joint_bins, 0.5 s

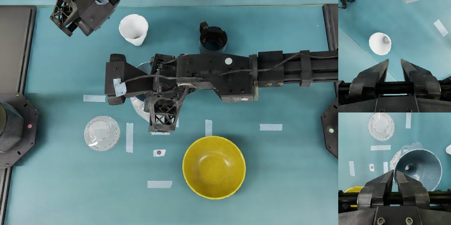R joints -4 19 -8 -2 56 -3, 32 54 158, 5 37 -93, 100 1 6, 2. L joints 41 -4 19 -8 64 90, 232 177 174, 5 -23 -97, -69 69 -20, 25. Camera -168 -15 779, 28 5 -96, 2 -100 -4

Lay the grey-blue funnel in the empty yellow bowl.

125 122 79 143 186 125 0 128 128 128 128 128 128 105
